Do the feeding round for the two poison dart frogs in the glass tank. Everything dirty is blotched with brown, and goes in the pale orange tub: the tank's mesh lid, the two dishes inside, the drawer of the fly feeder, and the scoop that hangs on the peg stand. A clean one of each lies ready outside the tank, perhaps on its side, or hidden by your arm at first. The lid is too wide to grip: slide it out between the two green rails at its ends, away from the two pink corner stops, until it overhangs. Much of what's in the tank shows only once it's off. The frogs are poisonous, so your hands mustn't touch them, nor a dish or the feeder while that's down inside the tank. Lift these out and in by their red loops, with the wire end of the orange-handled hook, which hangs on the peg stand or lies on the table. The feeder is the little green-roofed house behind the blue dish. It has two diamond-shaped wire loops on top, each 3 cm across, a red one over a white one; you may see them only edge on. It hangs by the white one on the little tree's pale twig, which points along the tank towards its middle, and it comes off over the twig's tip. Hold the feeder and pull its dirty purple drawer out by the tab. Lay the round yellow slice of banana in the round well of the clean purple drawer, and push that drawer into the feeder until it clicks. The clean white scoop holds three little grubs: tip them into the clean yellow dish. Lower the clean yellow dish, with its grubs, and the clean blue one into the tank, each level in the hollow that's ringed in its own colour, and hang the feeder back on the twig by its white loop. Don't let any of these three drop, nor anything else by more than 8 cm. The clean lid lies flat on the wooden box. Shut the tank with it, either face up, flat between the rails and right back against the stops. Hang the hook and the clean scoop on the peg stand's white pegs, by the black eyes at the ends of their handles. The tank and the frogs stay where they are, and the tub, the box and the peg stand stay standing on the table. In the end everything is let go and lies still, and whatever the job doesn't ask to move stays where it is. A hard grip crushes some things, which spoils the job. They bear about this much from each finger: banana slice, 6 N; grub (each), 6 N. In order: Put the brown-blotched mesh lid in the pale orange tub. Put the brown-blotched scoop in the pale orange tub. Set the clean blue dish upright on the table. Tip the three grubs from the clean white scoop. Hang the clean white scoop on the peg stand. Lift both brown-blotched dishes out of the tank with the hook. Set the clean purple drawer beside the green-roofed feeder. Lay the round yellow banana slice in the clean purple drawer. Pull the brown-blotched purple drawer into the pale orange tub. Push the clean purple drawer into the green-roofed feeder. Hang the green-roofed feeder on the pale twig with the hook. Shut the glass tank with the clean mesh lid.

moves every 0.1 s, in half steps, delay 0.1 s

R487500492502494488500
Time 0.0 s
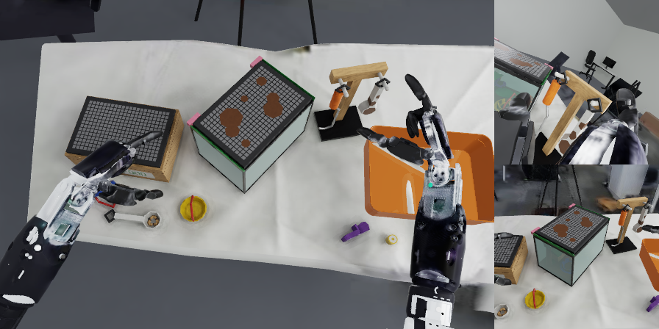C569 R560647340428492569563452560095e569661243 L457663319589538523505440580094e396660240

R473500484504488475500
R467502479506486469494
R467504481506486469494
R465506483508486469500
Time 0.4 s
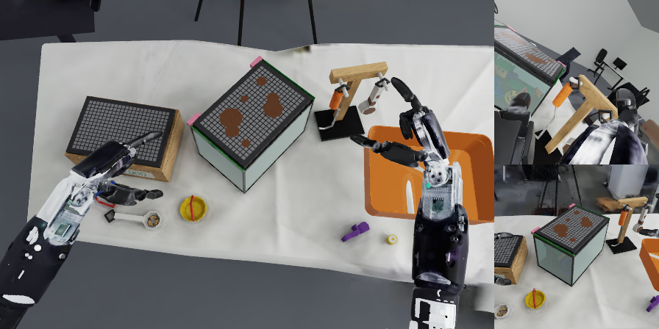C569 R554647337422503563549440563093e570660242 L457663319589538523505440580094e396660240

R465506485509486466500
R463506485510486468500
R464506487510486468500
R462506491512484470493
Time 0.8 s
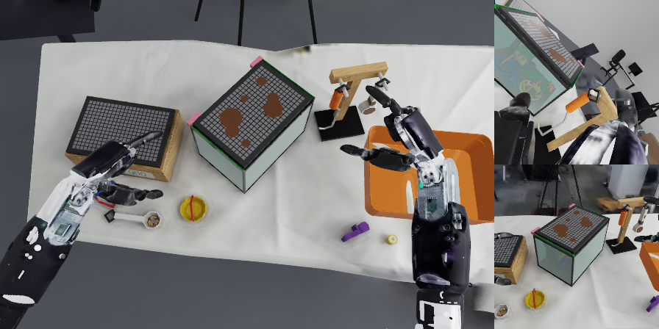C569 R547649334419518555527427563092e572659242 L457663319589538523505440580094e396660240

R463506493512484470493
R461508496512484470500
R461508496514484470500
R459508498514482470500
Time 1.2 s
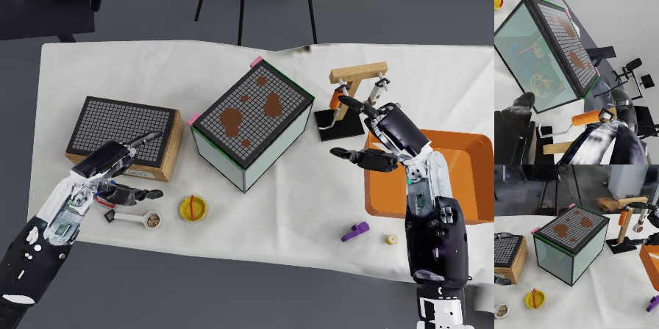C569 R539651332418532548502419558084e573658243 L457663319589538523505440580094e396660240

R460510500514482472500
R460512502514482472494
R460514502512482472494
R456514504512482474500
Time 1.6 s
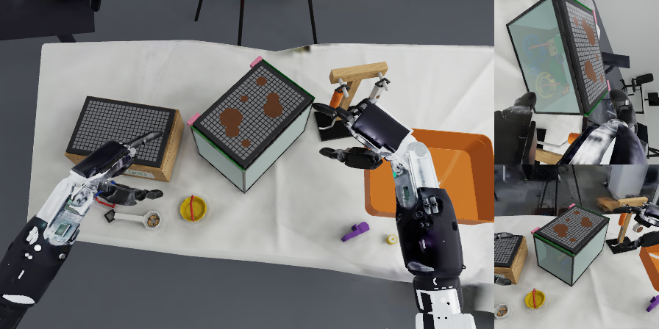C569 R531654332421545541477416549080e573655247 L457663319589538523505440580094e396660240

R456516504514480474500
R472510502508488485500
R476508503506490489500e506480515
R476512503508488485500e507476519
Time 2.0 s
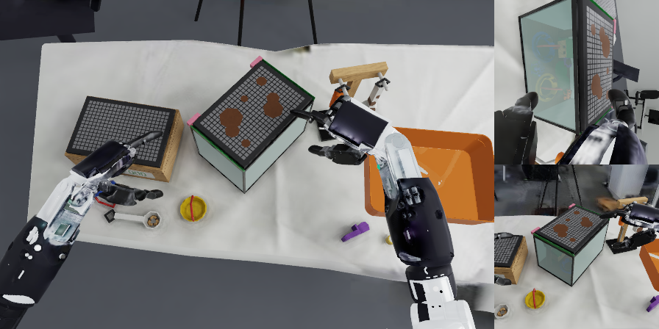C569 R524657332424554537460417539079e571653251 L457663319589538523505440580094e396660240

R481510507508488483500
R486504504504492489500
R486504502503494493500
R486506502503494493500
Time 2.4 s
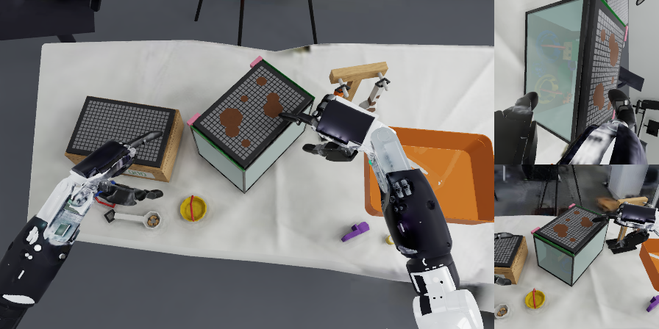C569 R521659333427559534450420533079e572650254 L457663319589538523505440580094e396660240

R486506502503494493500e506480513
R486504502503494493500e508478513
R495504505503494492500
R492504503503494493500
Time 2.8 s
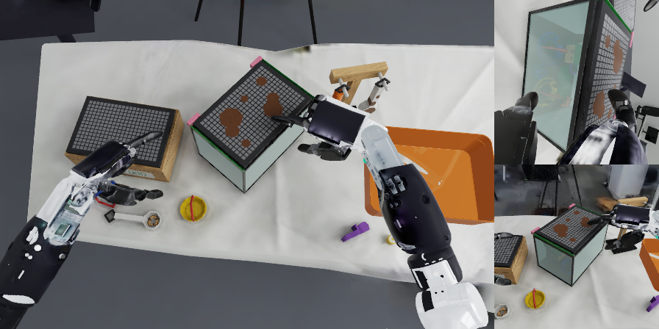C569 R518661333429562532445422529079e572648256 L457663319589538523505440580094e396660240

R492502503503496495500
R492500501
R496500501e505490503
Re507490503
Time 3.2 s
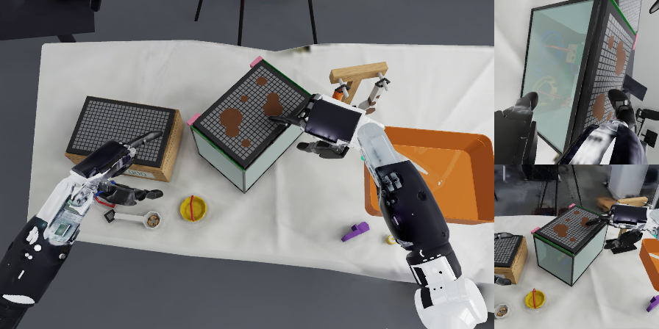C569 R517662334430564532442423526079e572647257 L457663319589538523505440580094e396660240

hold
hold
hold
hold
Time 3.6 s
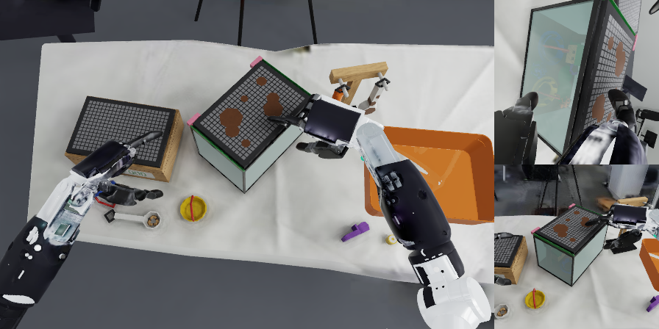C569 R517661334430564532442423526078e572646257 L457663319589538523505440580094e396660240

hold
R498516502
R497534507
R505528493
R514514482
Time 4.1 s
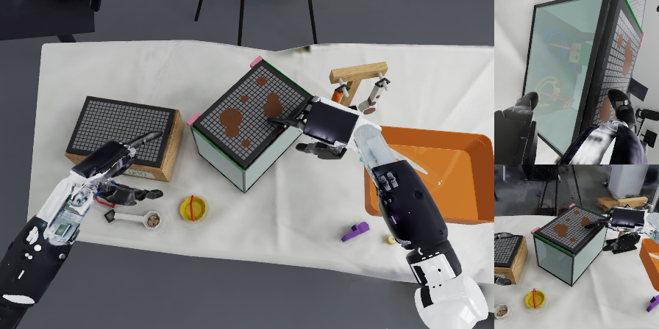C569 R517665334430564532442423526078e572646257 L457663319589538523505440580094e396660240

R528508474
R532508473e537490474
R523508480e530486484
R522506483
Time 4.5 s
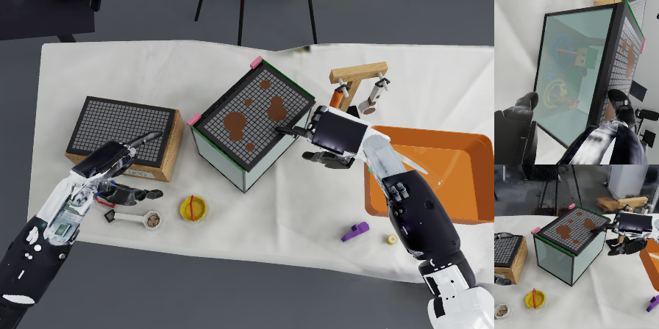C569 R521665330429563532443422525078e576646253 L457663319589538523505440580094e396660240

R520506483
R520506483
R516504486
R516494486
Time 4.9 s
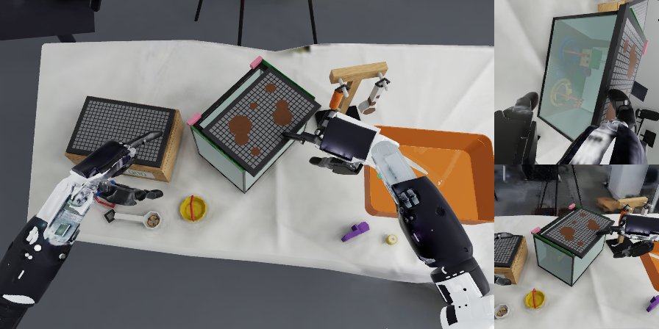C569 R524665327429563532442422525078e580645251 L457663319589538523505440580094e396660240

R516484486
R511488492e517484493
R506498497e510486499
hold
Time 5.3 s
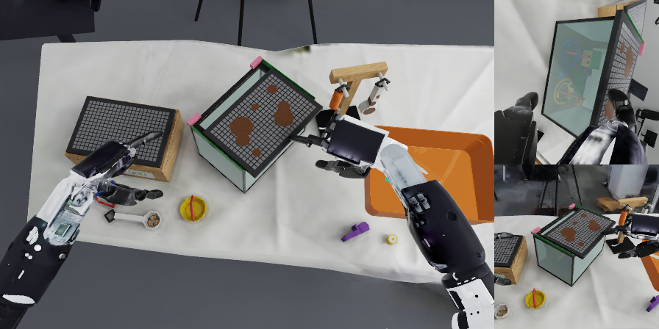C569 R526664325429563532442423526078e582644249 L457663319589538523505440580094e396660240

hold
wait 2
R492496503506500511489
R485494506511500523489
R480498505512500529484
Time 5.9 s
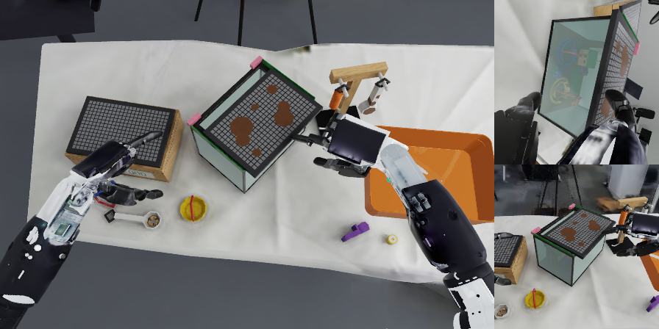C569 R525662326426559534446419523070e582644249 L457663319589538523505440580094e396660240

R479498505511500531489
R479498505511502531483
R479498507513502531489
R479498505512500529489
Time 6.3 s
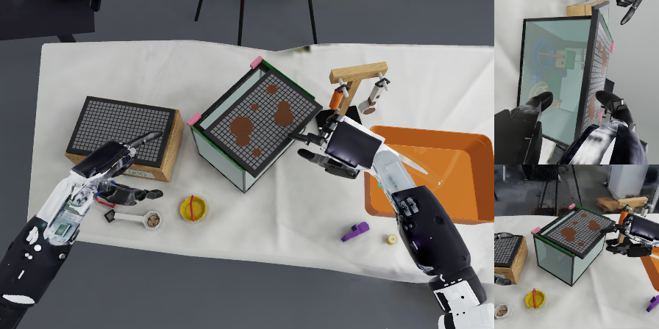C569 R522661327417541538463409516049e579648248 L457663319589538523505440580094e396660240

R480498505510500527494
R486500504507500519500
R488502504503500510491
R489500506503500508490
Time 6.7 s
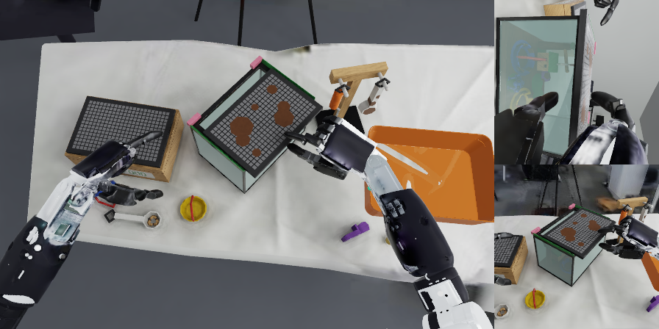C569 R518660328411521540480402508034e575652249 L457663319589538523505440580094e396660240

R489498506503500508500
R489498506503500506500
R489498508503500506500
R491498505
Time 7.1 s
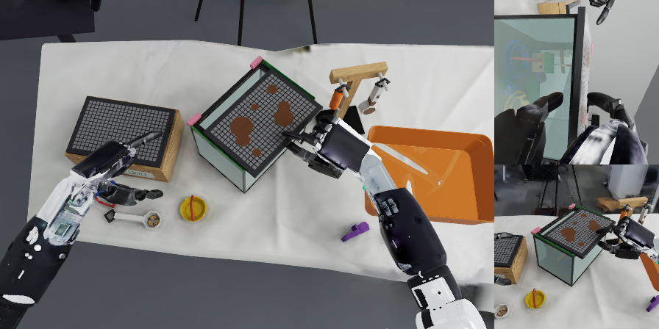C569 R517660329410517541484402507026e573653249 L457663319589538523505440580094e396660240

R494498503500500502477
R496498501500500502477
hold
hold
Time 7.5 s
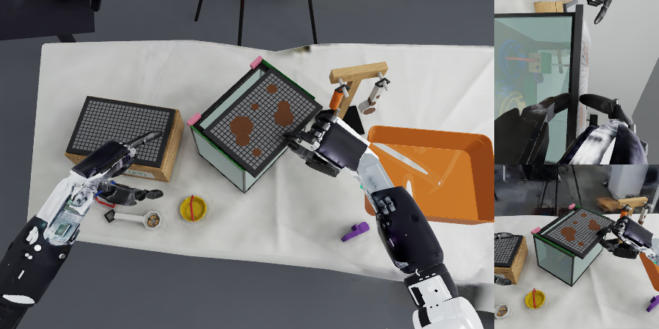C569 R516660330410515541486401506005e573653250 L457663319589538523505440580094e396660240

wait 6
R509478493
R518454485500502498500
R542434470505516491500
R558424455508528487500
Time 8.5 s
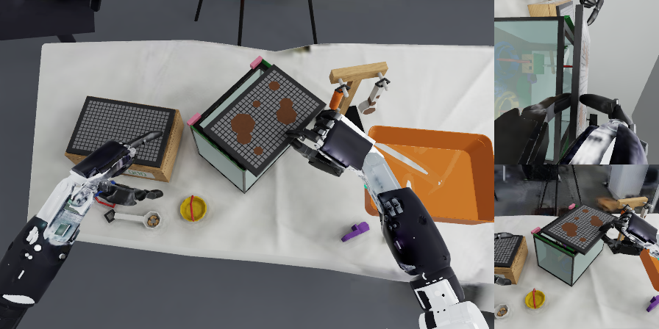C569 R518653328411516543485401506005e576652247 L457663319589538523505440580094e396660240

R571428447506532485500
R575436447504532483500
R572454453502530486500
R565468460500526486500
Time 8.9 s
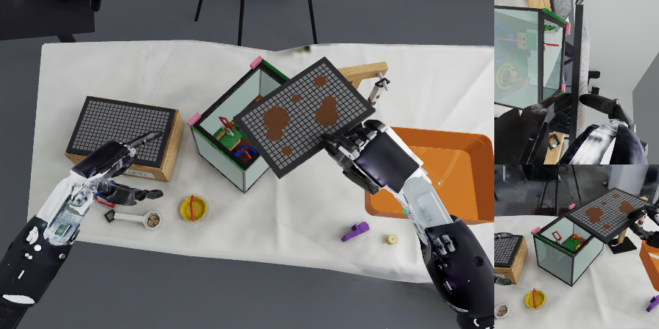C569 R531638319425522563477403506005e588647233 L457663319589538523505440580094e396660240

R557476463496522486500
R562482467494522489500
R566490468492524489500
R564494470492524489500
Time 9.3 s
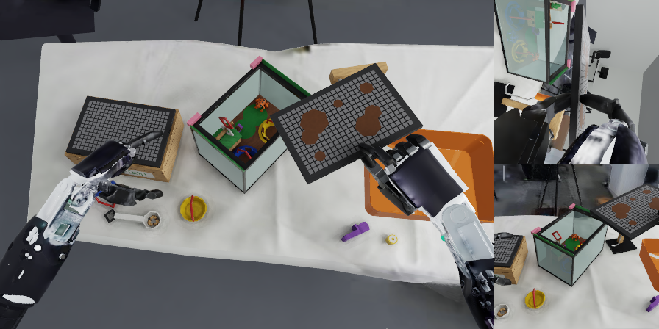C569 R544633312439529574471405513005e595641221 L457663319589538523505440580094e396660240

R563504475488522490500
R568514478484522490500
R564514481485520492500
R562522485483518494500
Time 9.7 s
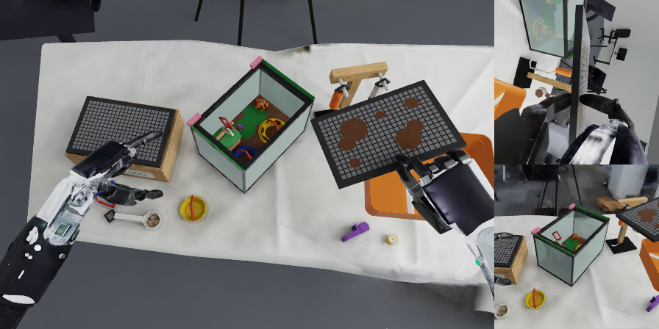C569 R557633307454538580468409525005e598635210 L457663319589538523505440580094e396660240

R565530490479520497500e502490473
R562532493480518499500e499494480
R556536498480516503500
R557542502478518503500
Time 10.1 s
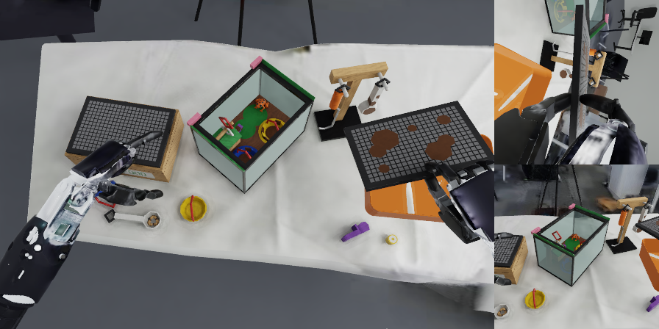C569 R569639305465550579471414541005e599632205 L457663319589538523505440580094e396660240

R551538503480516503500
R548542507480514505500
R548548511479516507500
R540540512483514509500
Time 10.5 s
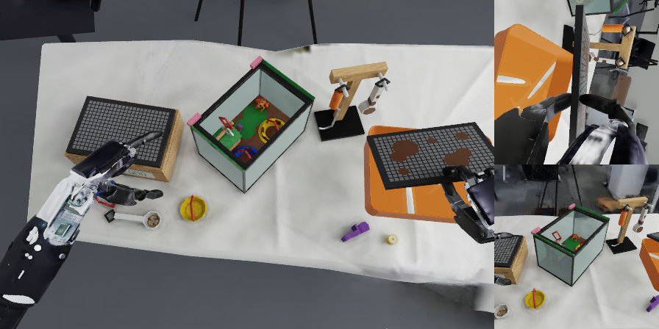C569 R580648306473560575480420557005e599632205 L457663319589538523505440580094e396660240

R532536513485512510500
R529534516485512510500
R522530515487510510500
R518524514491508507500
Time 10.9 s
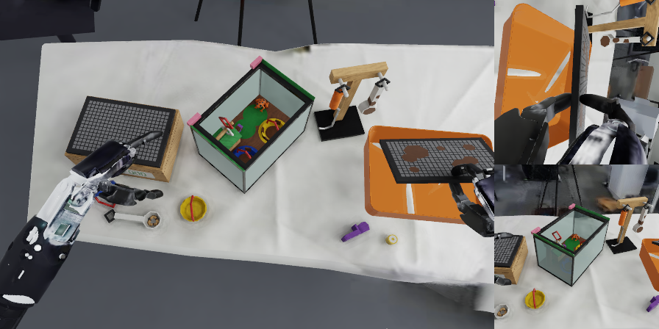C569 R587655309475566571490426566005e599634208 L457663319589538523505440580094e396660240

R511516508495504505500
R507512507495504505500
R507512507495504505500
R507510507497504505500
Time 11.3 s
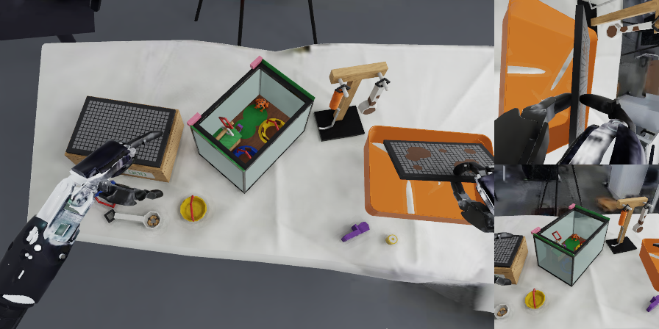C569 R591660311476569568497430571005e598636211 L457663319589538523505440580094e396660240

R505508507
R503508506496502503500
R503508506
R505508505498502502500
